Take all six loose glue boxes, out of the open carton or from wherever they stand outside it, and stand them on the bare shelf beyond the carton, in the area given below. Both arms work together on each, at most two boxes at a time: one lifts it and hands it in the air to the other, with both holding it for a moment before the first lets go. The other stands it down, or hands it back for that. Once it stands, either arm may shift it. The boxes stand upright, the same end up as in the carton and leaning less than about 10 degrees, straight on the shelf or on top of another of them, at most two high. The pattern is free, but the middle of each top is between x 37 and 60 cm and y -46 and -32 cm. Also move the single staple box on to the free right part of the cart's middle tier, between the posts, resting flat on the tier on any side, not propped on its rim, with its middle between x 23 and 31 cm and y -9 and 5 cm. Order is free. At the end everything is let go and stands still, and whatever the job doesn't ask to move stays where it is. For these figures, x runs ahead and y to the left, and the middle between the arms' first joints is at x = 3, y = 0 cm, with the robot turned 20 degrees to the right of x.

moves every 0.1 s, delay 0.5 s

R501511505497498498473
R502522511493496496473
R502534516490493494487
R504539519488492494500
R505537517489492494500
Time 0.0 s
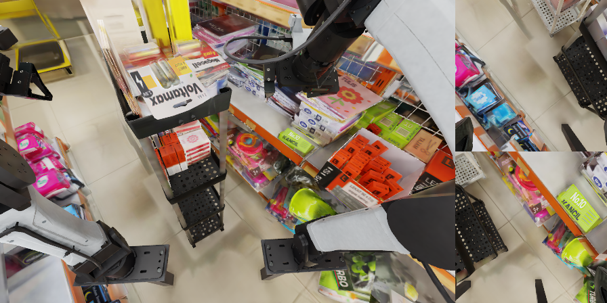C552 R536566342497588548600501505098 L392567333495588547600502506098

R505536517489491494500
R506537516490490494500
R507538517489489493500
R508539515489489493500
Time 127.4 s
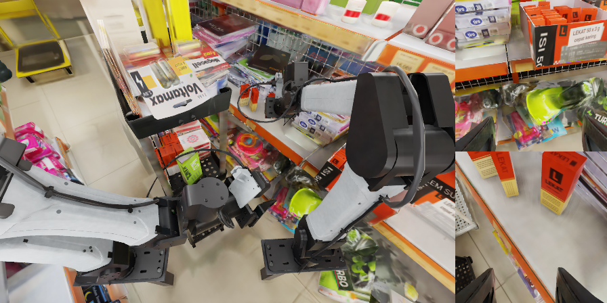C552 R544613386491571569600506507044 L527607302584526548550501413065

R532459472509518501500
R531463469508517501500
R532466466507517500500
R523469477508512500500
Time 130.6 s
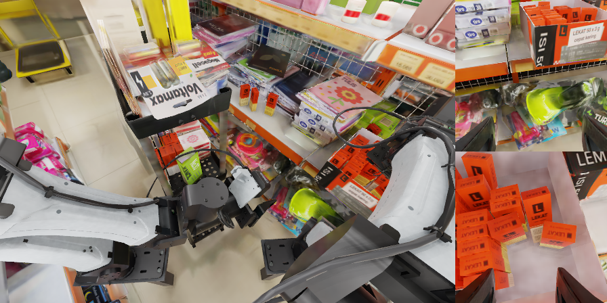C552 R606598313553577536548507413044 L527607302584526548550501413065

R513506509500505495500
R510500503501506495500
R507498502501505496500
R505495504502503496500
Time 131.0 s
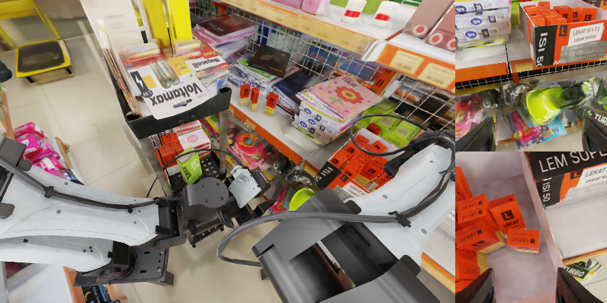C552 R612597305557574534542509410044 L527607302584526548550501413065

R505495506502502497500
R504495506502502497500
R504494506502502496500
R504494505502502496500
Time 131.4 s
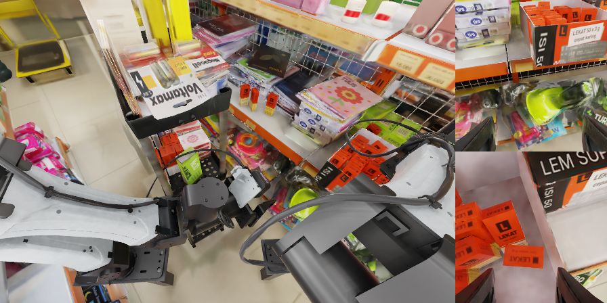C552 R616604308559575530539505408044 L527607302584526548550501413065

R503494505502502497500
R503493504502501497500
R502490504503500496500
R502488503503500496500
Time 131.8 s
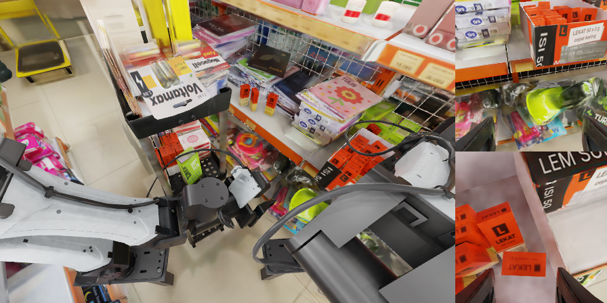C552 R618606310559576527537504407044 L527607302584526548550501413065

R501487503503500496500
R501487503504500496500
R501486503504499496500
R501486503504499496500
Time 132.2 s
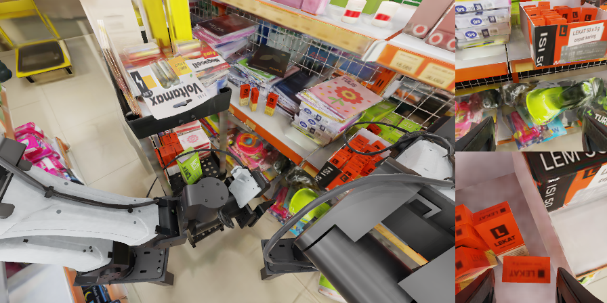C552 R618609311559577524535502406044 L527607302584526548550501413065

R501486503504499496500
R501486503504499496500
R501486503504499496500
R501486503504499496500
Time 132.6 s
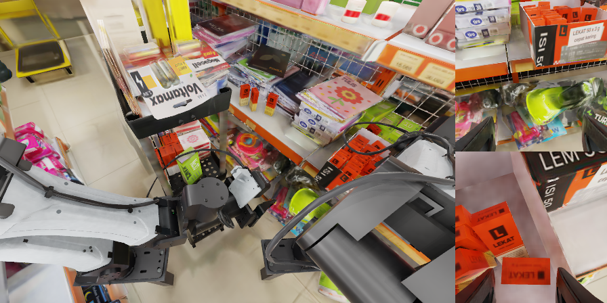C552 R619609311559577523535502406044 L527607302584526548550501413065

R500486503504499496500
R500489502503499497500
R500493502
R500495502
R500495502
R500495502
R500495502
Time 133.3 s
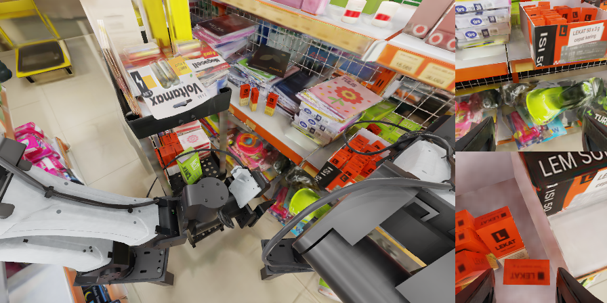C552 R619607311561575525535503406044 L527607302584526548550501413065

R500495503
R500495502
R501496502
R501496502
R501496502
R501496502
R501496502
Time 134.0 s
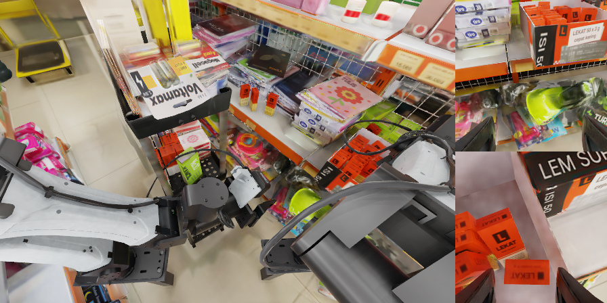C552 R619607311562575525535503406044 L527607302584526548550501413065

R501496502
R498502501500500502500
R494507501500501505500
R495511501499501505500
R497513502498501506500
R498516501497501506500
R498517501496500506500
R498516501496500506500
R499516500496500506500
R499514500497500505500
R499510500498500504500
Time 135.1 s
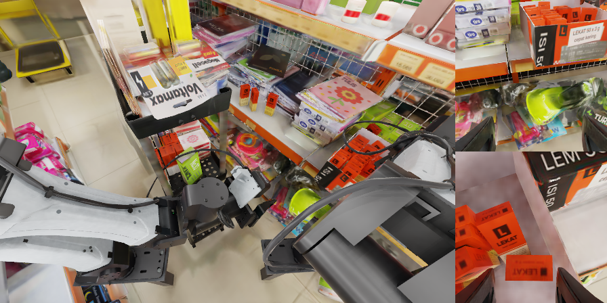C552 R618609311559577524534503406044 L527607302584526548550501413065

R499510499498501504500
R499511499497501504500
R499513499497501504500
R499511499497501504500
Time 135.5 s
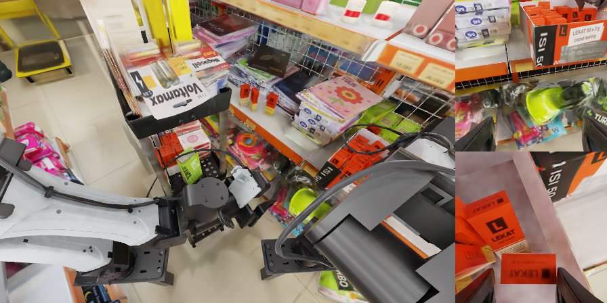C552 R618613311555581521534501406044 L527607302584526548550501413065

R498508499498500503500
R499506500
R499504500
R499504500
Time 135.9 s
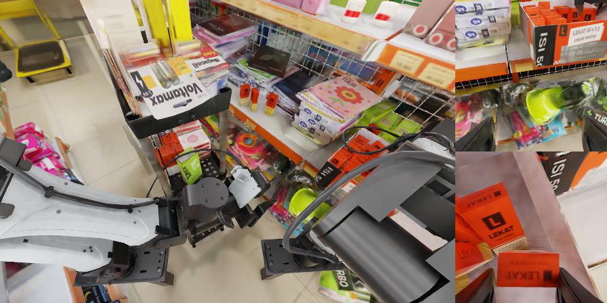C552 R618615311553583520534501406044 L527607302584526548550501413065

R499504500
R499504500
R499504500
R499503500
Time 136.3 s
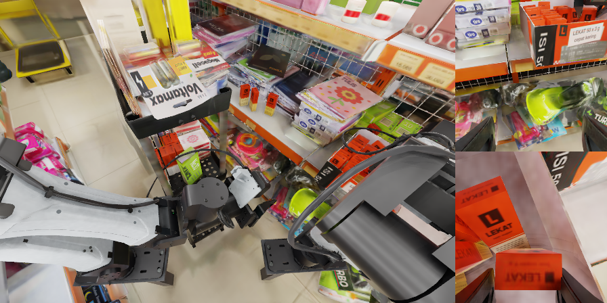C552 R618617311552584519534500406044 L527607302584526548550501413065

R499502500
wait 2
R499501499500501501495
R500501498500500501495
R500500498500500501490
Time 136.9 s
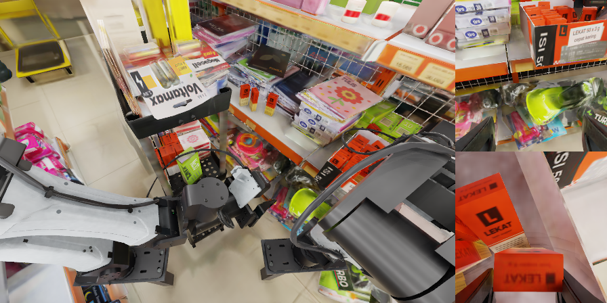C552 R618617311551584518534500406044 L527607302584526548550501413065

R500500499500500500490
R494489500501499499490
R489479500502499499495
R482467500503496496495
R481457505506494492495
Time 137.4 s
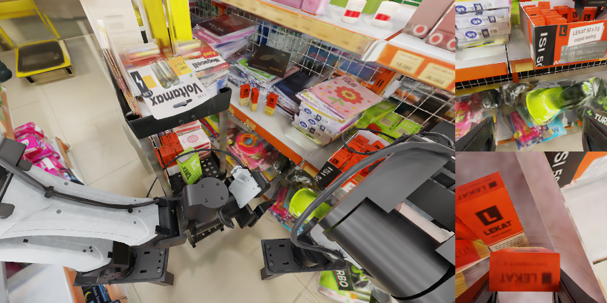C552 R617618311551584518534500406039 L527607302584526548550501413065

R482455506507493491505
R483455504506488491500
R482456503504484491500
R487465504503485492500
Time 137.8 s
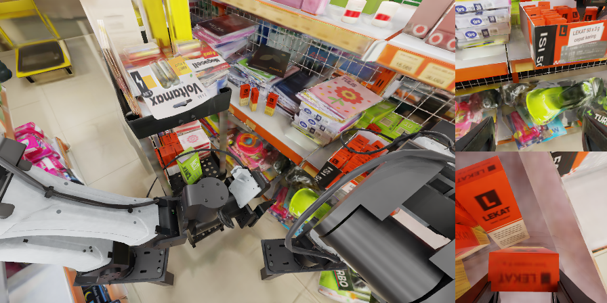C552 R614616310548586517536499407038 L527607302584526548550501413065

R486466505503481492500
R482468504501478493500
R476466506502474492500
R475466508503472491500
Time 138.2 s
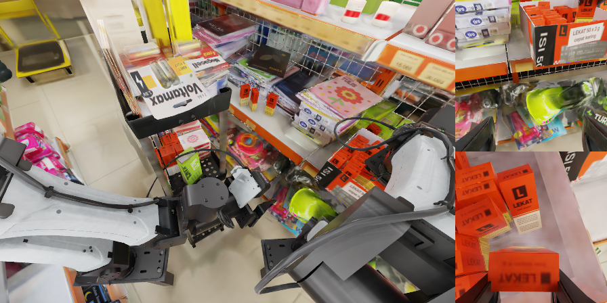C552 R607605310551582526544502410038 L527607302584526548550501413065

R472473509502471493500
R470476510501471494500
R470481512501471495500
R470484513501471496500
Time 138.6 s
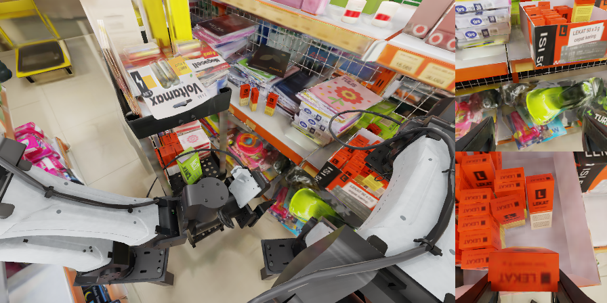C552 R601596311549579537559501420038 L527607302584526548550501413065

R470487514501470496500
R471488514501470497500
R472490513500470497500
R473492513500470498500
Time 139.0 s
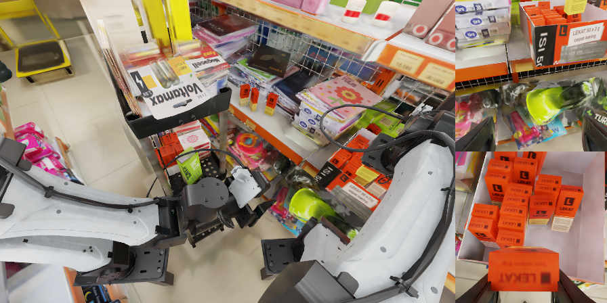C552 R592589312540577550578499438038 L527607302584526548550501413065

R474494513499470498500
R474495512500470498500
R474495511500470498500 L511500508502499497500
R473496509501471498500 L521499516504498494500
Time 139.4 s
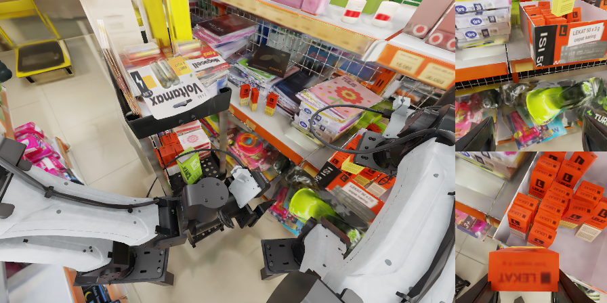C552 R583587315525578558592498462038 L527607302584526548550501413065

R474497508501471498500 L530504523505498494500
R475498507501472498500 L536500528506498493500
R483496506502478498500 L527496524505498494500
R484498506502479498500 L527497524506498494500
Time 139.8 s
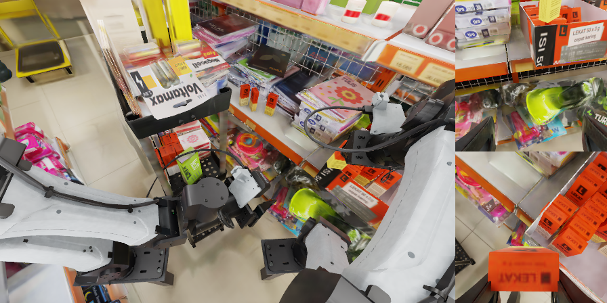C552 R575587318508580559599499489038 L528607302584524548550500413065

R483501505502477499500 L530495526507498492500
R486500504502481499500 L526498523506498494500
R486501503502481499500 L523500522505498496500
R486502502502482499500 L523497521505498495500
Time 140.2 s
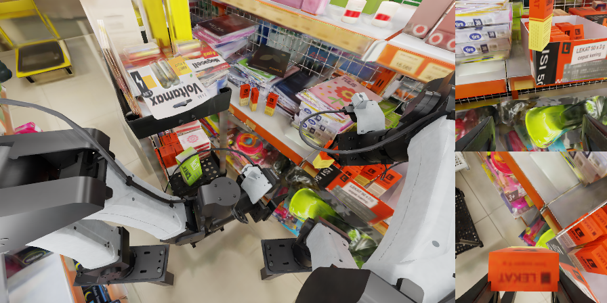C552 R568589320491582557599500516038 L536608307585515550551499414065

R486503502502483500500 L524497523506498494500
R489503502502486500500 L518499519505498496500
R488504499502489501500 L514501517504498497500
R487504498501491501500 L513498515504498497500
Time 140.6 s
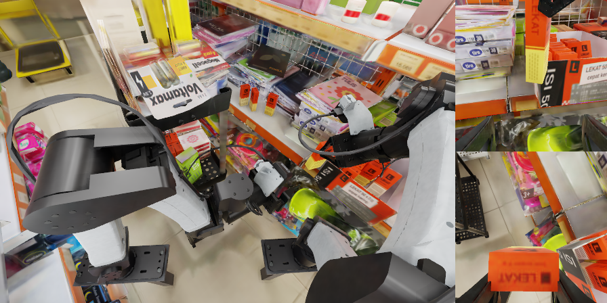C552 R564590321481583553594500533038 L545608313585506552552499415065

R487505496501492502500 L512499515503498497500
R488507495500494502500 L510500515503498498500
R488508495500494502500 L509500515503498498500
R488507495499495502500 L509499514503498498500
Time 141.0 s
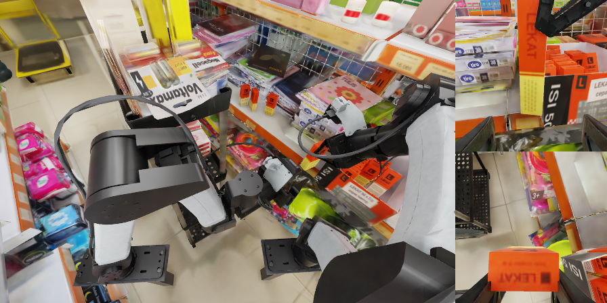C552 R561591321475583550589499546038 L551607317584499554554499416065

R489506495500495502500 L509500514503498498500
R491506495500496502500 L507500513503498498500
R492505496500497502500 L504501511503499499500
R493504497500497502500 L502501510
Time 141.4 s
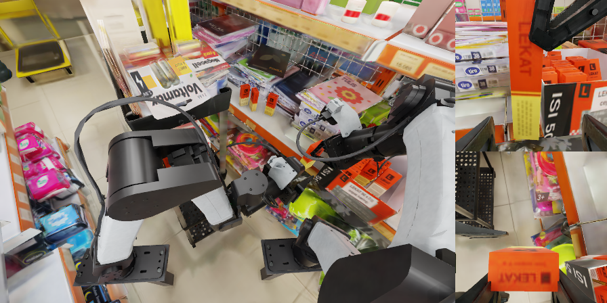C552 R559592321472583548586499551038 L554607319584495554554499416065

R494504497500497502500 L502500509
R494504497500498502500 L502500508
R494504497 L503500508
R495504497 L503500508
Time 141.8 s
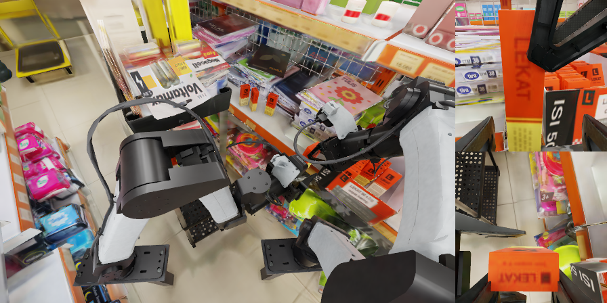C552 R557593321470583547585500553038 L557607321584493554554499416065

R495504497 L502500508
R495504497 L502501508
R495504497 L502501508
R495504497 L502501508
R495503497 L502501508
R496502498 L502501508
R497501499 L502501507
R498501499 L501500503
R498501499 L501499501
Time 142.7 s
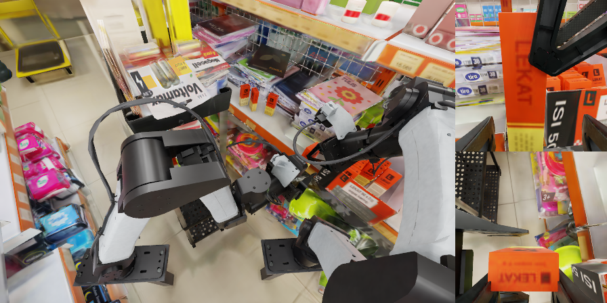C552 R557594320470583547584500554038 L557607321584492554554500416065

R498501499
R498501499
R498501499
R498501499
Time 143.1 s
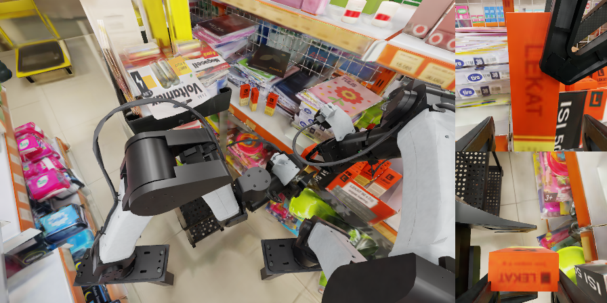C552 R556594320469583546584501555038 L557607323583492555555501417065

R498501499
hold
hold
hold
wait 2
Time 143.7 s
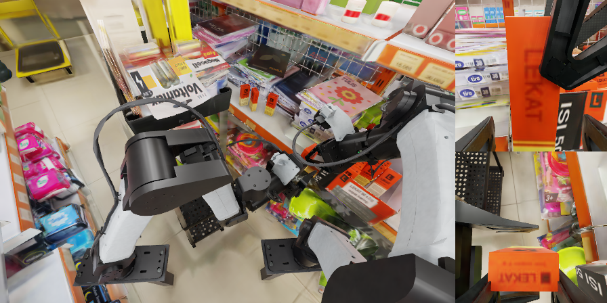C552 R556594320468583546584501555038 L557607323583492555555501417065

hold
R501499500 L500500500500500500495
R502499500 L499500500500500500495
R502498500 L499500500500500500490
R502498501 L499500500500500500490
R502497501 L499500500500500500490
R502497501 L499500499500500500490
R502497501 L499501499500500500490
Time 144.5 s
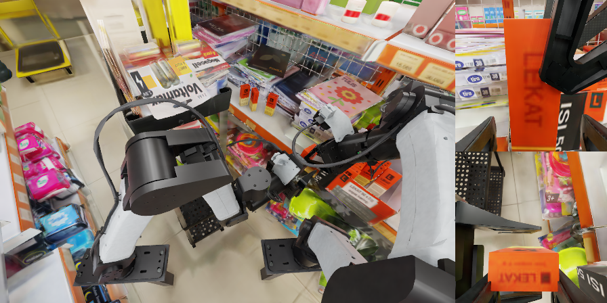C552 R555594320468583546583502555038 L557607323583491555555501416062

R502497502 L500501499500500500490
R502497502 L500502499500500501490
R502497501 L500502500500500501490
R502497501 L500502499500500501490
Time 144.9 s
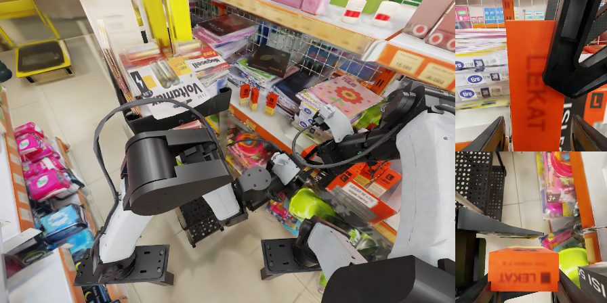C552 R555595319467583546583502556038 L557607323583491555555501416047

R502497501 L500502499499500501490
R502497502 L500502499499500501490
R502497502 L500502498499500501490
R502497502 L500502498499500500490
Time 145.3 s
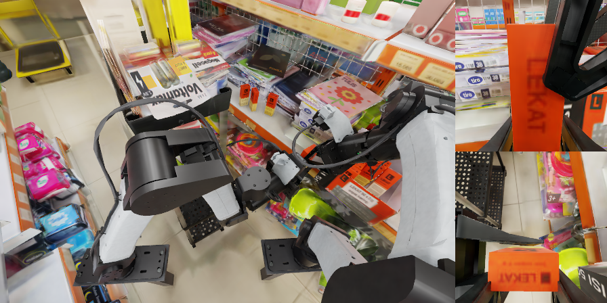C552 R555595319467583546583502556038 L557606323583491555555501416031

R502497501 L500502498499500500495
R502497501 L500502498499500500495
R501497502 L500502499499500500495
R502497502 L500502498499500500505
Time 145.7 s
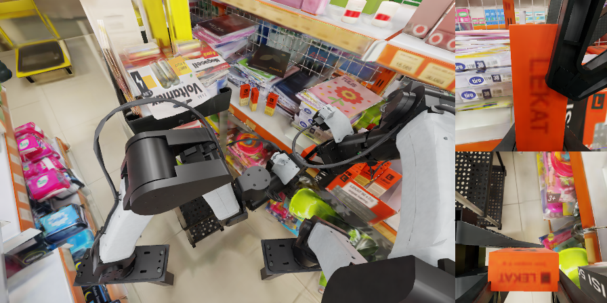C552 R555595319467583546583502556038 L557606323583491555555502417021

R502497501 L500502498
R501497501 L500502498
R501497501 L500502498
R502497502 L500502498
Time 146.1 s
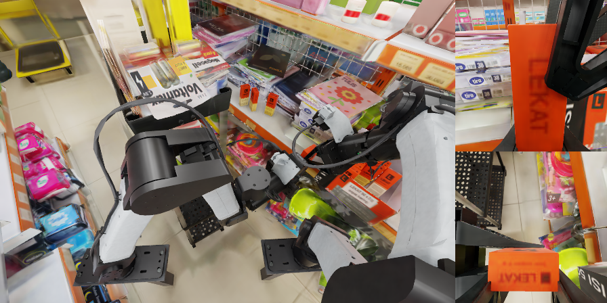C552 R555595319467583546583502556038 L557606323583491555555502417020

R502498502 L500502498
R502497502 L500502499
R501497501
R501497501
R501498500501501500522
R500500499500500500522
R499500501504500503513
R499500503508500505500
R498501504512500507500
R496500506514500508500
R495499504510499507500
R496499503505498504500
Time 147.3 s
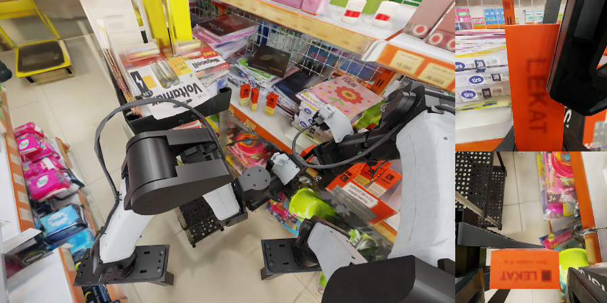C552 R555594319467582546583502556059 L557607323583491555555502417020

R498500502503499502500
R500502501
R501503501
R501503501
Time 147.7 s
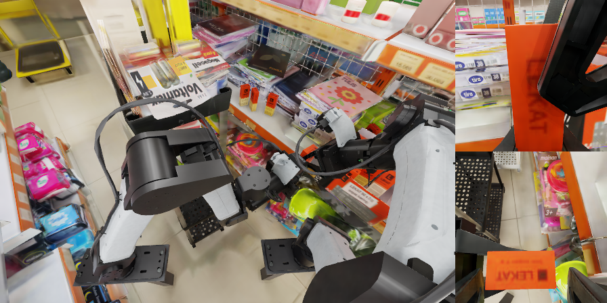C552 R555594320463574556584500555060 L557607323583491555555502417020

R501503501
R501503500
R501503500
R501503500
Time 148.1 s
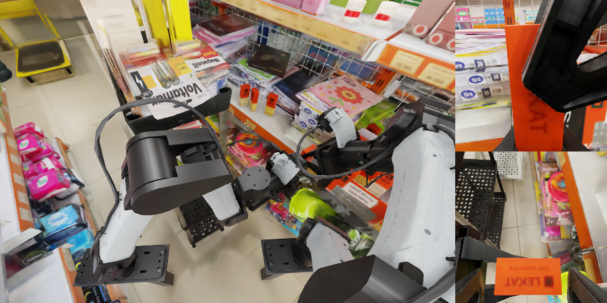C552 R554593321461571558583500556060 L557607323583491555555502417020

R501503500
R501503500
R501502500
R501501500
R501501501
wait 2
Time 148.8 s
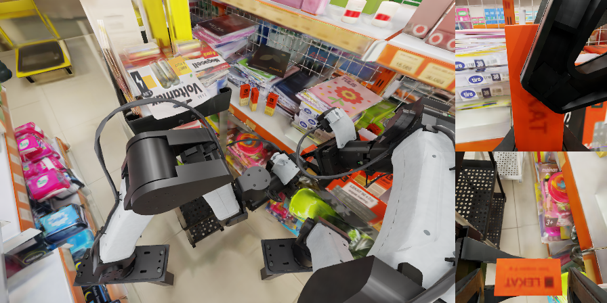C552 R554594321460571558583500556060 L557607323583491555555501417020

hold
hold
R500500499500500501495
R500499499500500500495
R499499499500500500490
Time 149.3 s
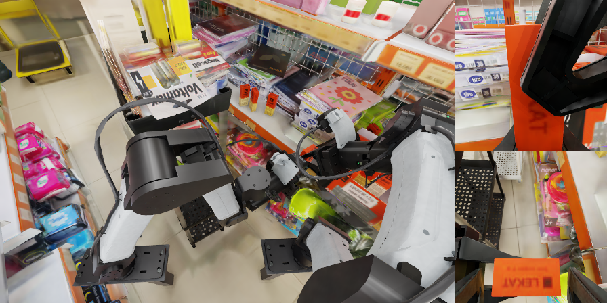C552 R554594321461571558583499556060 L557607323583491555555501417020

R499499499500499500490
R499499499500499500490
R499499499500499500490
R499499499500500500490
R499499499500500500490
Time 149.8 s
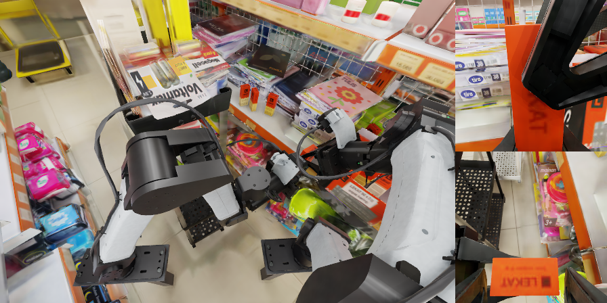C552 R554594321461571559583499556053 L557607323583491555555501417020

R499500499499499500490
R499500499500499500495
R499499499500499500495
R499499499499499500495
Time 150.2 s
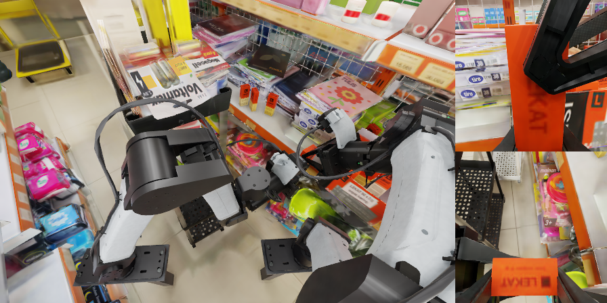C552 R554594321461571559583499556039 L557607323583491555555502417020

R499499499500499500505
hold
hold
hold
